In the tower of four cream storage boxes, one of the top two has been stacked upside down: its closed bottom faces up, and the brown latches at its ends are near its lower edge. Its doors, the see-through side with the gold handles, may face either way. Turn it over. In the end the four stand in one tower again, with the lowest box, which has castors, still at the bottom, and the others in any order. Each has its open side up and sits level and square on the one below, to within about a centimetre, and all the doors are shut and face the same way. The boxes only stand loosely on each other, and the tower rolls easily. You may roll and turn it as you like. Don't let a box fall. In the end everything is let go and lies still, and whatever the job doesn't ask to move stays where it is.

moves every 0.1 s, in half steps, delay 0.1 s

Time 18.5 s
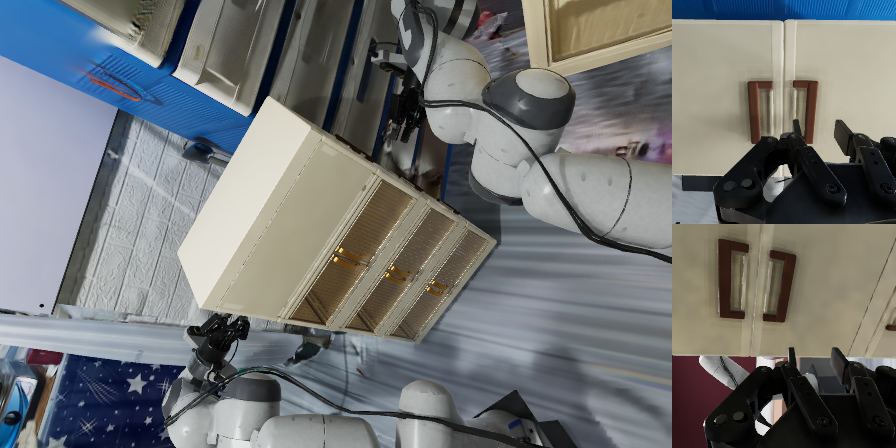C542 R381681398436524427505596527042e461640340 L265658308573499568499400500041e323630234

R439414518471512508500
R449426516477510507500
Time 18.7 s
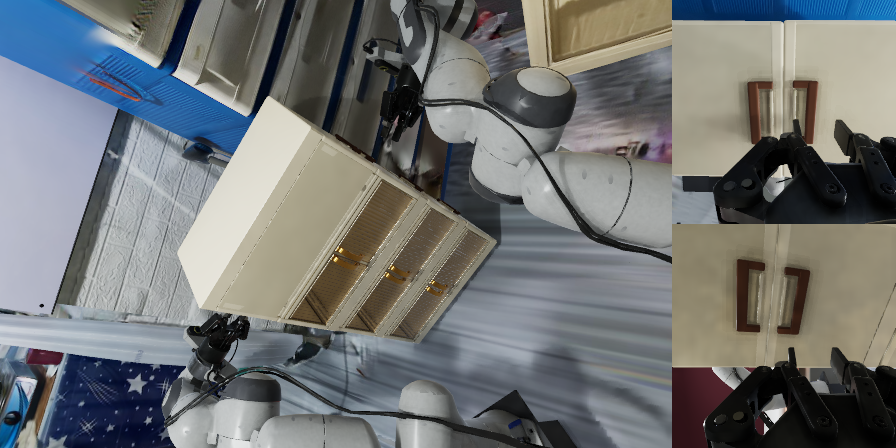C542 R376675399433517428504598519042e461640341 L265658308573500568499400500041e323630234

R456432514478508505500 Le499504514
R463436514481508505500 Le499504514
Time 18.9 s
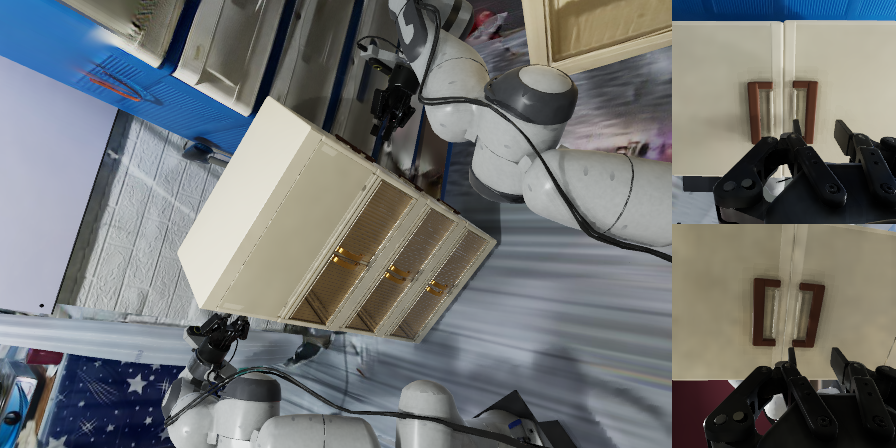C542 R372671399431512429503599514042e462640341 L265658308573500569500400500041e323630235

R467440512481508505500
R473444512483506505500 L504500495
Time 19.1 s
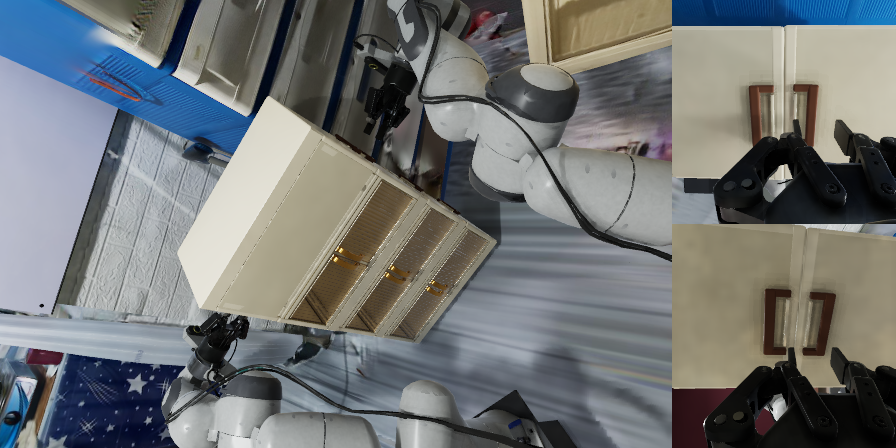C542 R370668400430509430502599510042e462640341 L264659309573501569500400501041e323630236

R476450511485504503500 L503498492
R478456511488504503500 L502498491
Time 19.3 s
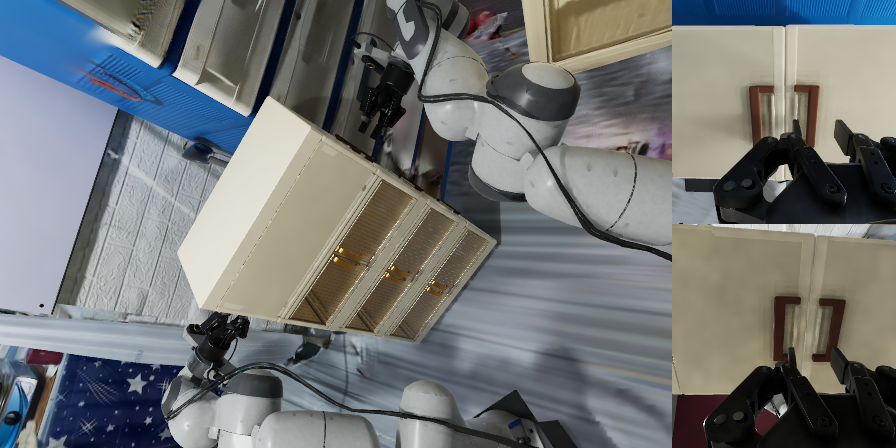C542 R368666400429506430502600507042e462640341 L264659308573501568500400501041e322630236

R481460511488504503500e519490515 L502498494
R484462510490504503500e520488513
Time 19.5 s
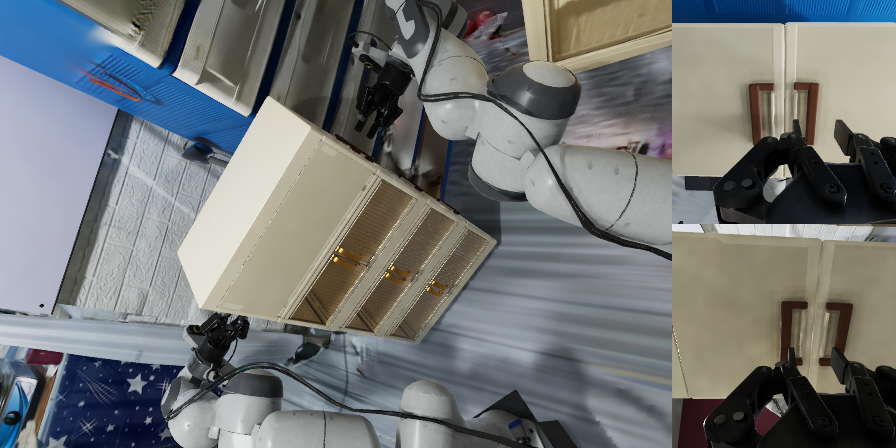C542 R367664400428505431502600505042e463639342 L264658308573500568500400500041e322630236

R485462509490502503500
R489466507492502501500
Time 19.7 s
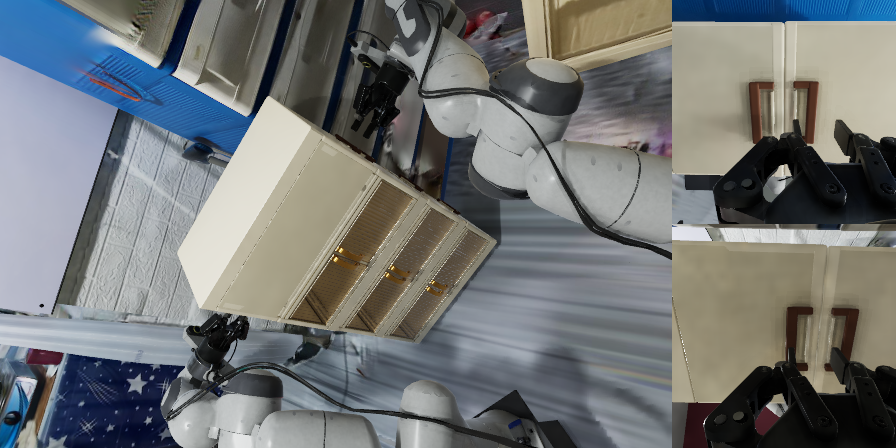C542 R366662401427502431500600502042e464639342 L265658308573500568500400500041e322630236

R492472507493500499500
R493478505
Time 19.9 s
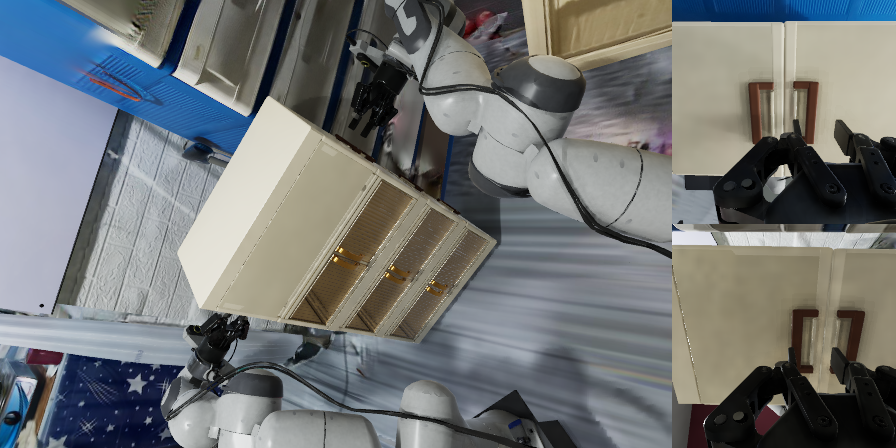C542 R365661401427501432500600501042e464639342 L265658308574500568500400500041e322630236

R496482505
R496484505
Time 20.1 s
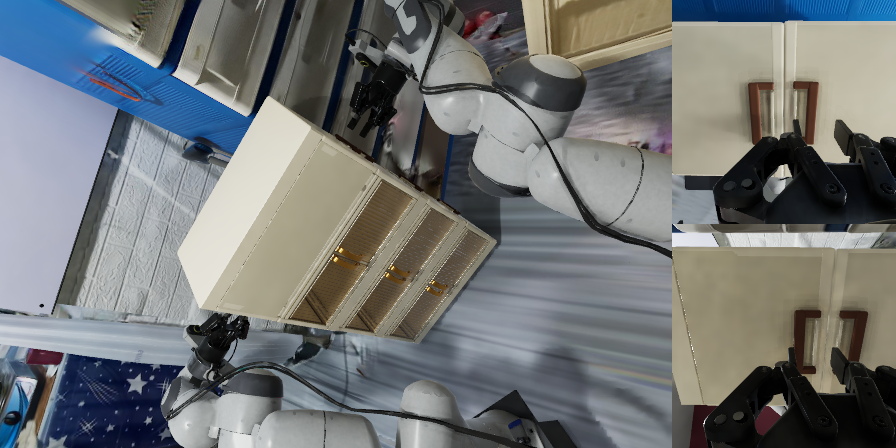C542 R365661401427500431500600501042e464639342 L265658308574500568500400500041e322630236

R498484506
R498486506
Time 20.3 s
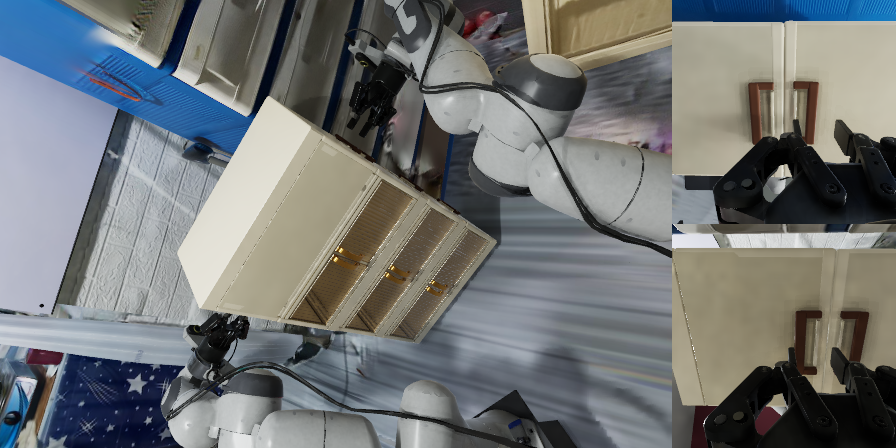C542 R365660401427500431500600500042e464638343 L265658308574500568500400500041e322630236

R499490504
hold
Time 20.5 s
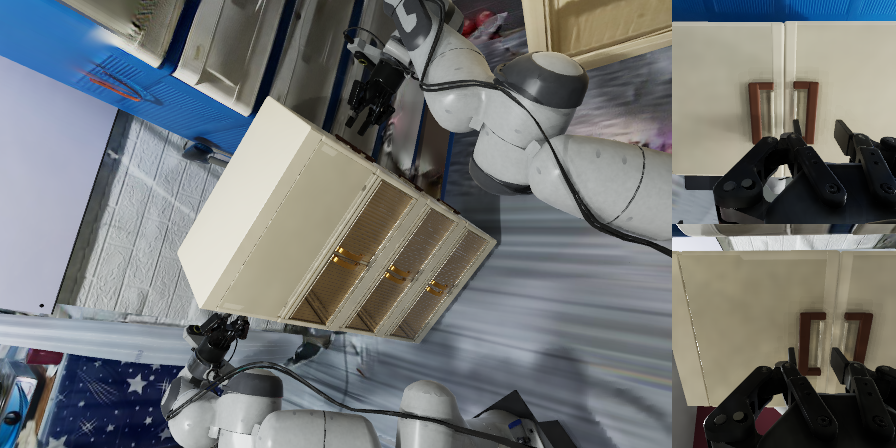C542 R365659401427500432500600499042e465638343 L265658308574500568500400500041e322630236

hold
R500504497
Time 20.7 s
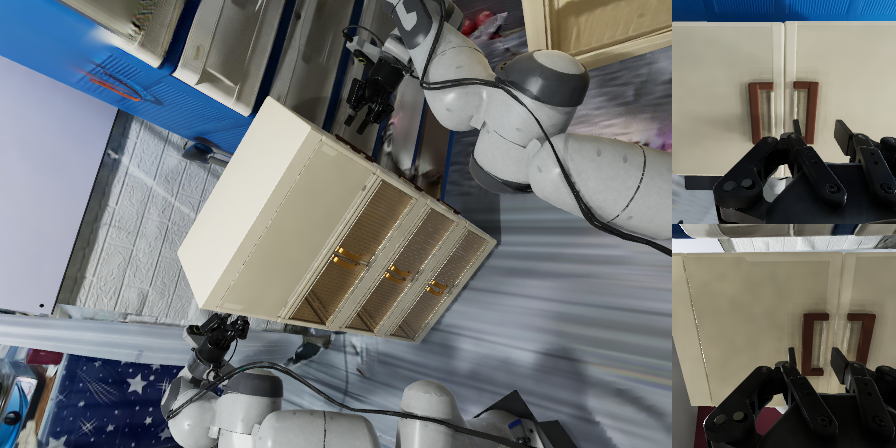C542 R365658402427499432500600499042e465638344 L265658308574500568500400500041e322630236

R500506497
R500504497
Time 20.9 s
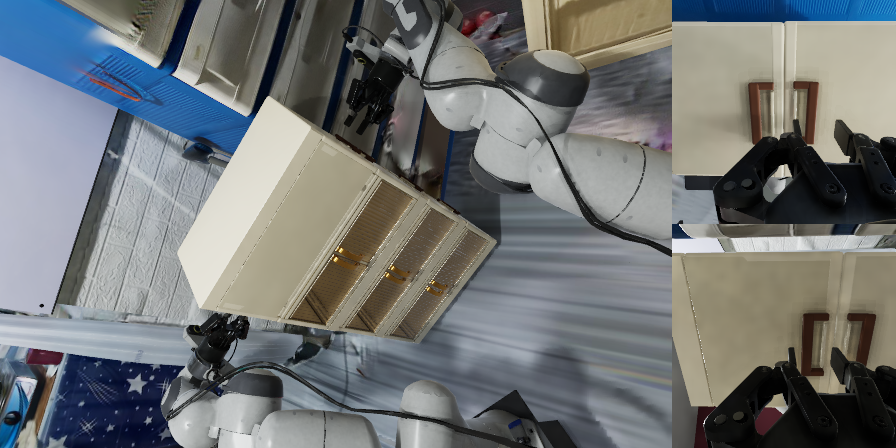C542 R365658401427499431500600499042e465638344 L265658308574500568500400500041e322630236

R500504500
hold
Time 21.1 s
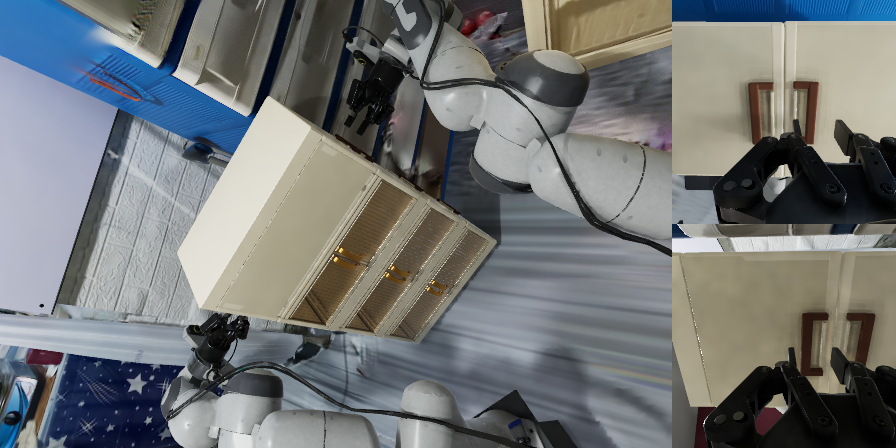C542 R365659401427500431500600499042e465638343 L265658308574500568500400500041e322630236

hold
R487502487 L512500514
R477504477502502501500 L523502526
R477504474 L524502527
R477502471 L528500532
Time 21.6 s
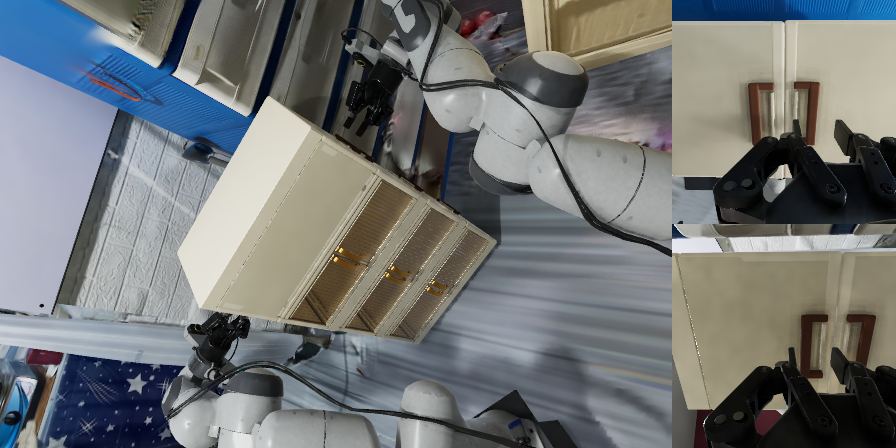C542 R363659400427500431501600499042e465638343 L266659309574500567500400500041e323630237

R481500475 L526500531
R486498479 L526498528
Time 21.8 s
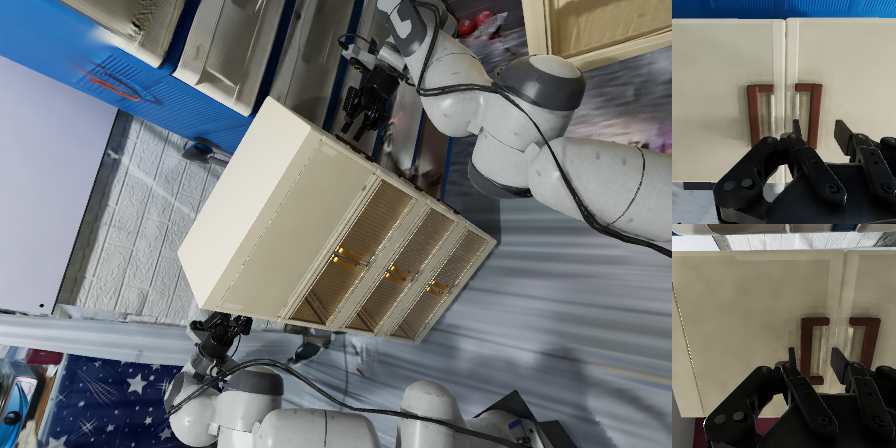C542 R361659398428500431501600500042e464638342 L267659311575499567499400500041e323629237

R492498484e510476487 L521498522
R496498486e512476489 L518498519
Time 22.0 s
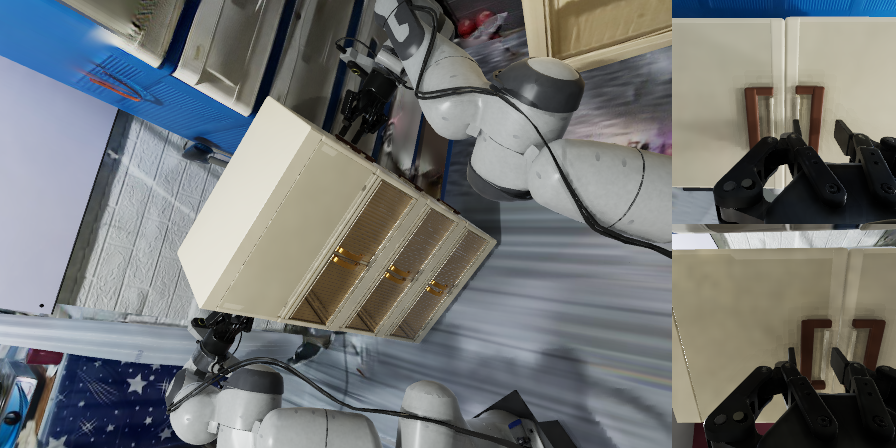C542 R359660397427501431502600500042e464638341 L269659313575499567499400500041e325628238

R496496486 L516500518
R497496488 L518500519
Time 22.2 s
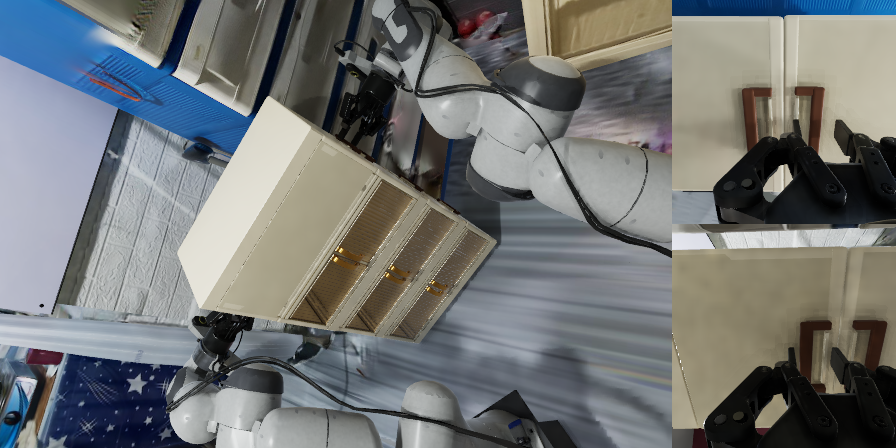C542 R358659396427501431502600499042e464637341 L270659313574499567499400499041e325627238

R496498486 L518500519499498502500
R494500485 L518500522
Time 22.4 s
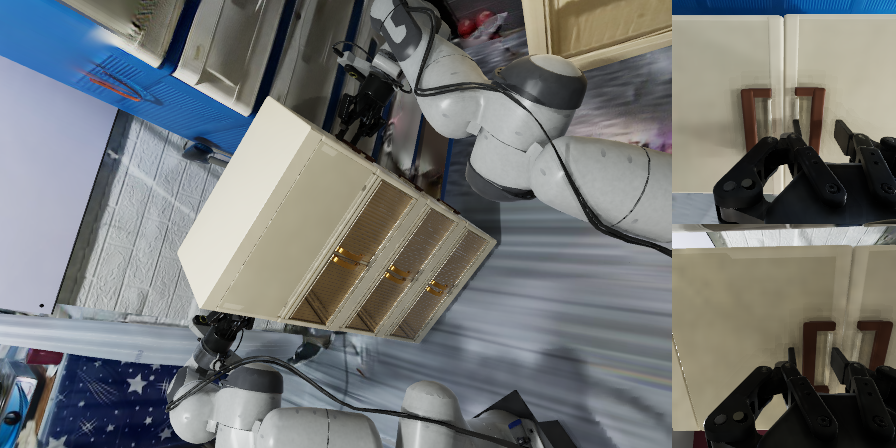C542 R357659395427501431502600499042e464636340 L271658314575499567499400499041e326627239

R497502488502502504460 L513502518499498502460
R499502489502502504460 L510502516497498500460
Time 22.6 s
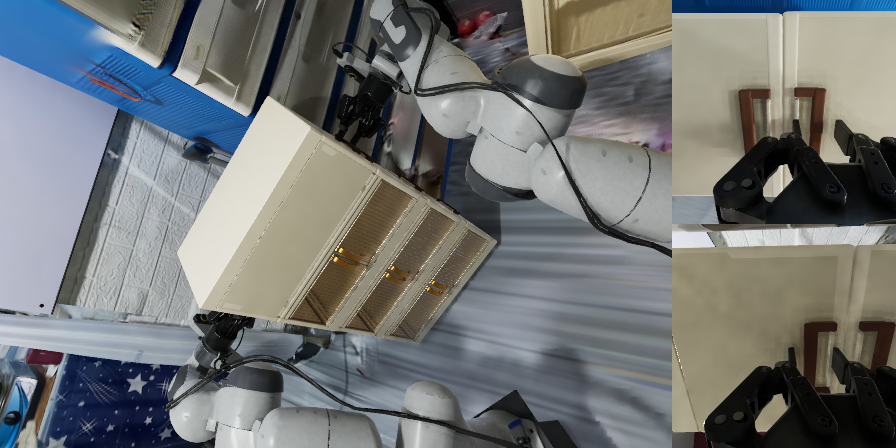C542 R357659395427501432502600499039e464636340 L272658315575499566499400499039e326626239

R500502487502502504461 L507502511497498500461
R500504487502500504471 L505500509499498502471
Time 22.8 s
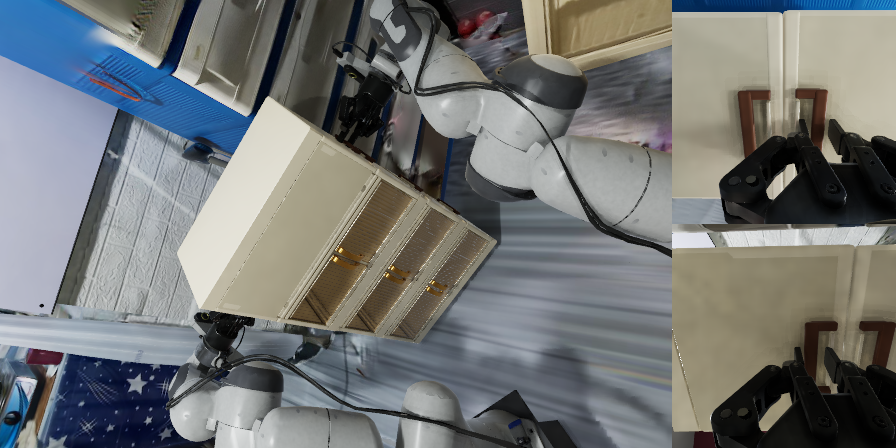C542 R357658395427501432502600499019e464636340 L272659315575499566499400499019e327626239

R499506489502500504481 L505500509499498502481
R499508489502500504486 L505500509499498502485
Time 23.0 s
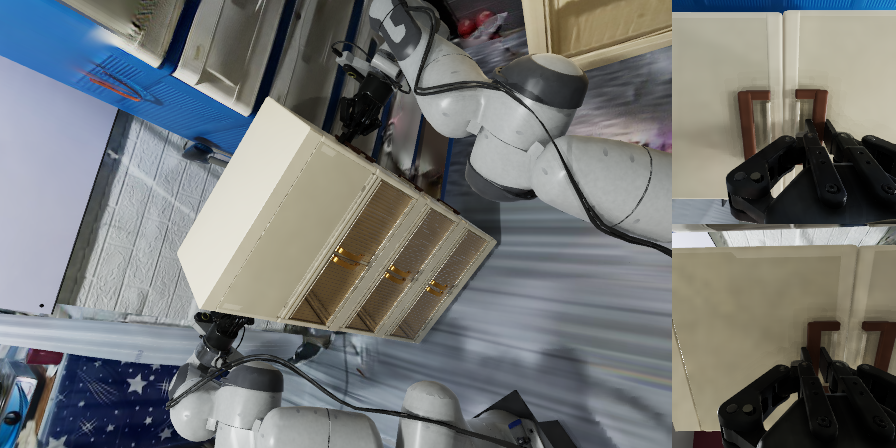C542 R357658395427501432502600499015e464636340 L272659315575499566499400499014e327626239

R499508489502500504486 L505500509499498502486
R499508489502500504486 L505502509499498502486
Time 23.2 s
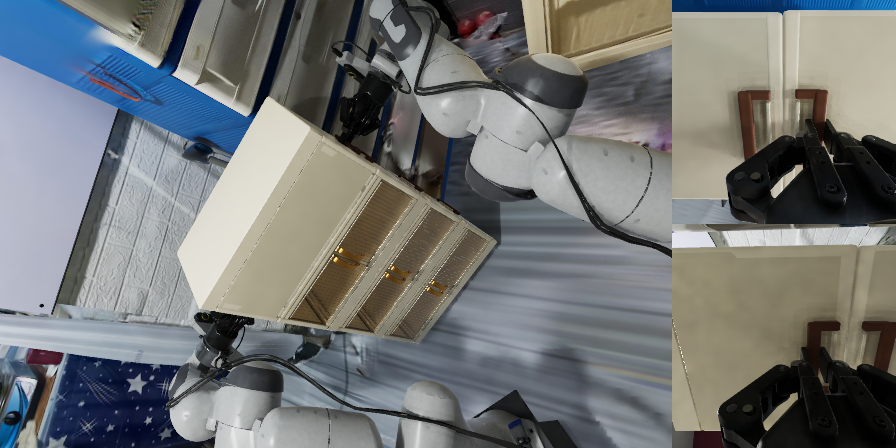C542 R357658395427501432502600499015e465636340 L272658315575499566499400499014e327626239

R497508488 L504502508
R497508488 L504502508
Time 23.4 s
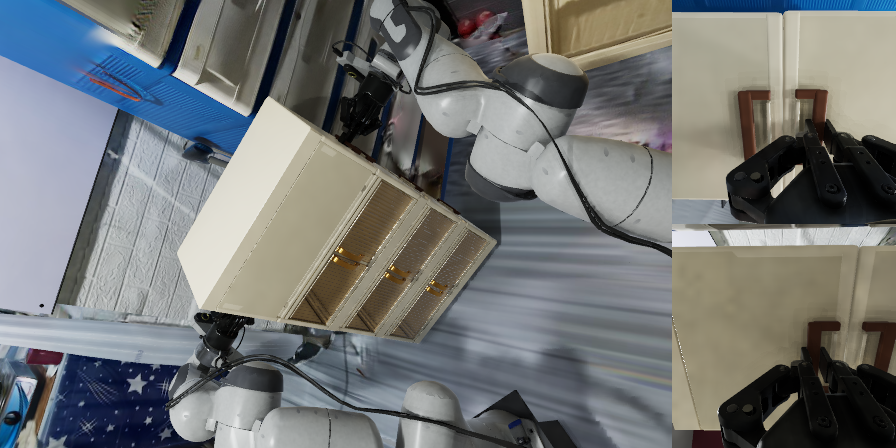C542 R358658395427500432501600500015e465635340 L272658315574499567499400499014e327626239

R496508489 L504500508
R496508489 L504502508
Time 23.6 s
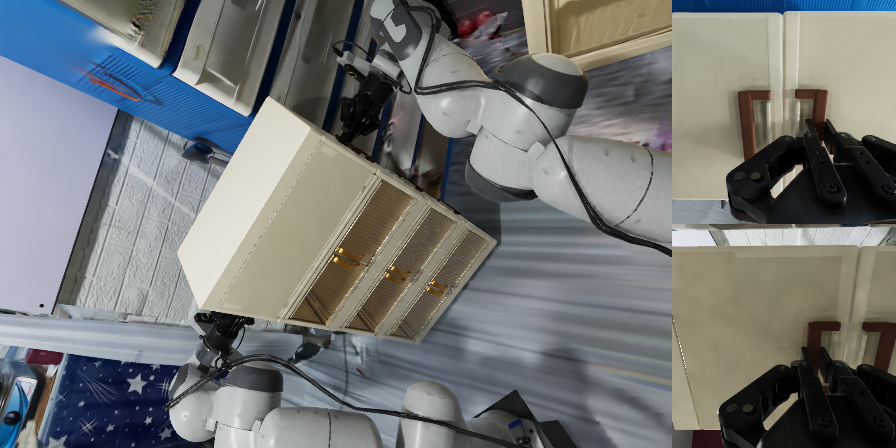C542 R358658395427500432501600500015e465635340 L272658315574499567499400499014e327625239

R496508489 L505502507
R496508489 L505502507
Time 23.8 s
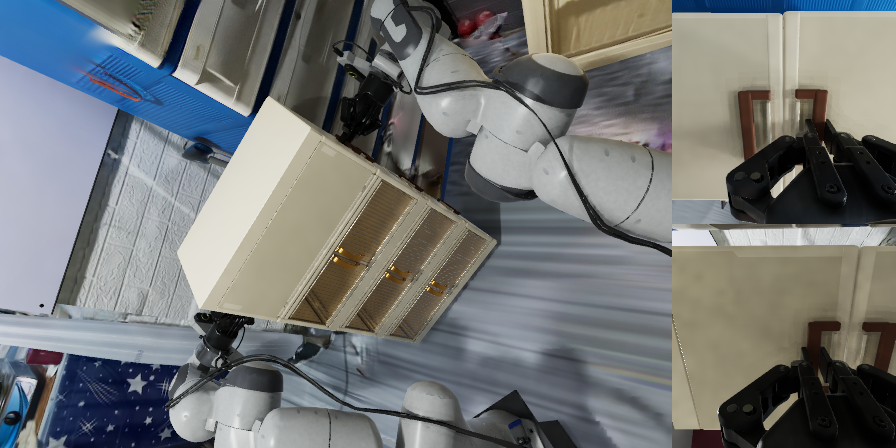C542 R358658395427500432500600500015e465635340 L272658315574499567499400499014e327625239

R496508489 L505502507
R496508489 L505500507
R496508489 L505500507
R496508489 L505502507
R496508489 L505502507
R496508489 L505502507
R486502476 L515494517500504500490
R477496461500498503490 L523488529500508500490
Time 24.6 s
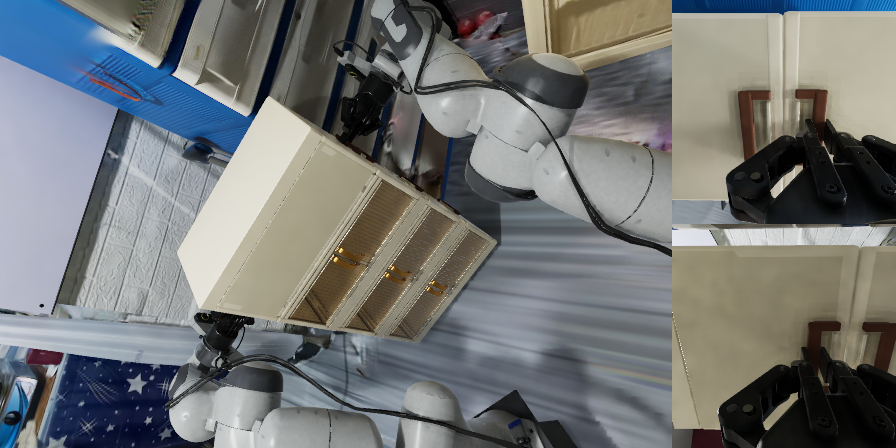C542 R358658395426500432500600500015e465635339 L272659316574499567499400499014e327625239

R477484461 L524478527500508500490
R479472463 L524468527503508500490
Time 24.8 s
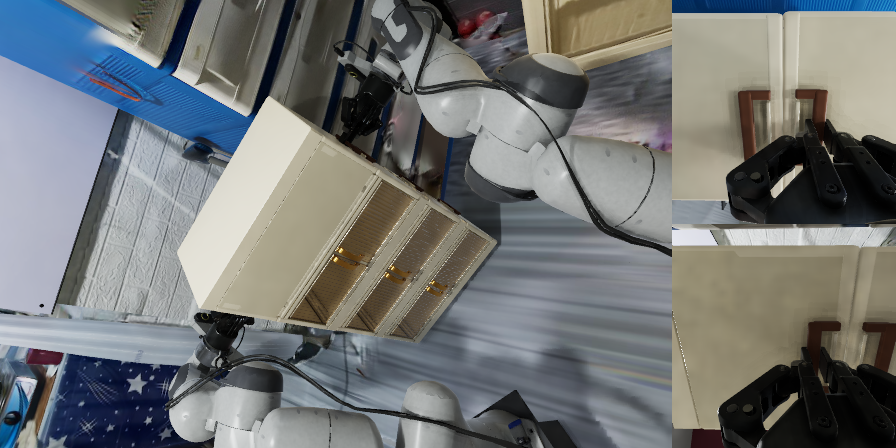C542 R358658395426500433500600500015e465635339 L272658316574499568499400499014e327625239

R479458463 L526454526503508500490
R477444461499494504490 L527438524503510500490
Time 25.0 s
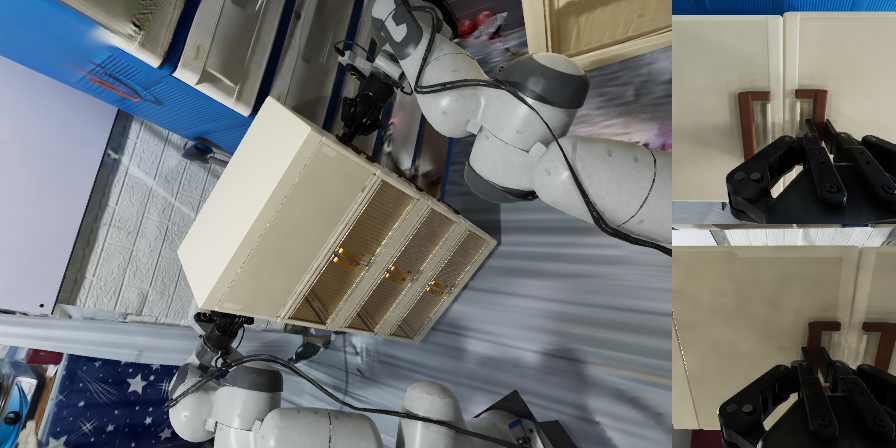C542 R358658395426500433500600500015e465634339 L272658316574500568500400500014e328625239

R477430461502494507490 L525426523506510502490
R477420461506494512490e513476487 L525416523511510506490
